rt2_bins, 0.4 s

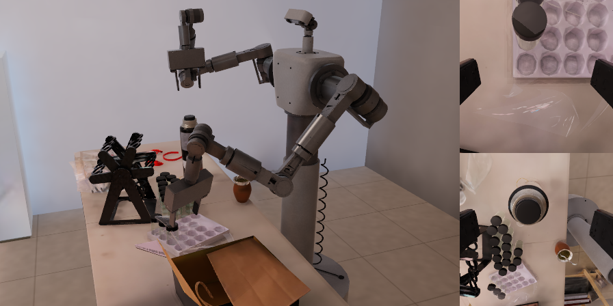R 394 -398 464, -6 2 -100, -99 8 6, 94. L 602 272 155, 6 -37 -93, -91 -40 10, 94. Camera 939 1680 916, -32 -88 -34, -94 34 0

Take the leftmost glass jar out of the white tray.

0 128 128 128 128 128 128 0 144 104 122 118 107 91 0
